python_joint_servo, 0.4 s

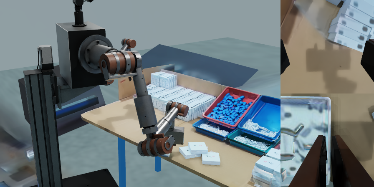R joints -92 65 79 -115 31 92 -21, 451 -288 25, 13 18 -97, 82 -58 0, 5. L joints -113 -106 74 -120 24 120 -26, 569 459 192, 26 2 -96, 64 -75 16, 72. Torso joints 581. Base. Camera -325 -1639 910, 38 86 -34, 91 -41 0
right.servo_j([-1.613, 1.134, 1.379, -2.005, 0.545, 1.613, -0.369])
right.gripper.move(0.005)
left.servo_j([-1.971, -1.854, 1.291, -2.094, 0.416, 2.102, -0.459])
left.gripper.move(0.072)
torso.move(0.581)
base.move(0.000, 0.000, 0.000)

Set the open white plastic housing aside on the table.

right.servo_j([-1.575, 1.131, 1.388, -2.045, 0.560, 1.693, -0.347])
right.gripper.move(0.001)
left.gripper.move(0.071)
